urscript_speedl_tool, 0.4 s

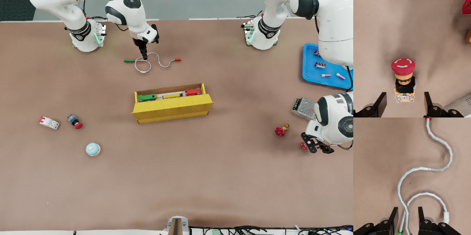R -191 983 743, 1 100 0, 27 0 -96, 35. L 663 996 248, 28 96 11, -33 -1 94, 62. Camera 1044, -1 94 35, 100 1 0

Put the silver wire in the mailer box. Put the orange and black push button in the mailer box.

speedl(in_tool([-0.006, 0.003, 0.016, -0.02, -0.02, -0.02]), a=5) # right
rq_move(159) # right
speedl(in_tool([0.000, 0.012, 0.015, -0.03, -0.01, 0.02]), a=5) # left
rq_move(79) # left
